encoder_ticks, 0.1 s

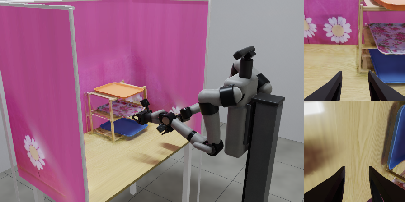R joints -32 22 -67 -93 -33 56 -26, 559 -30 90, 62 3 -78, 78 3 62, 33. L joints 17 -2 -7 -128 -8 32 1, 611 160 250, 98 2 -17, 2 -100 0, 36. Torso joints 680. Base. Camera -503 1440 965, 57 -74 -34, -79 -61 0
1685,2300,1287,989,1673,2687,1757,33,2245,2030,1974,596,1952,2413,2056,36,680,0,0,2048

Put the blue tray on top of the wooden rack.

1685,2300,1287,989,1674,2687,1757,34,2245,2030,1974,596,1953,2413,2056,37,680,10,-2,2048
